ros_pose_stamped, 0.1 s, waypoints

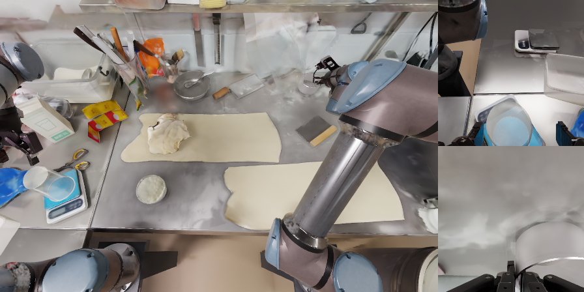R 808 -500 46, 64 -1 -77, 0 100 -1, 7. L 286 597 229, -59 8 -80, 7 100 4, 87. Camera 63 -15 781, 46 1 -89, 1 -100 -1
right_pose: {position: {x: 0.8078, y: -0.5002, z: 0.0462}, orientation: {x: 0.000, y: 0.940, z: -0.003, w: 0.341}}
right_gripper: {position: 0.0069}
left_pose: {position: {x: 0.2860, y: 0.5973, z: 0.2287}, orientation: {x: -0.026, y: -0.949, z: -0.032, w: 0.311}}
left_gripper: {position: 0.0872}

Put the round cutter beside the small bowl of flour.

right_pose: {position: {x: 0.7909, y: -0.5157, z: 0.0552}, orientation: {x: -0.001, y: 0.940, z: -0.001, w: 0.342}}
right_gripper: {position: 0.0001}
left_pose: {position: {x: 0.2861, y: 0.5976, z: 0.2291}, orientation: {x: -0.022, y: -0.949, z: -0.033, w: 0.312}}
left_gripper: {position: 0.0876}
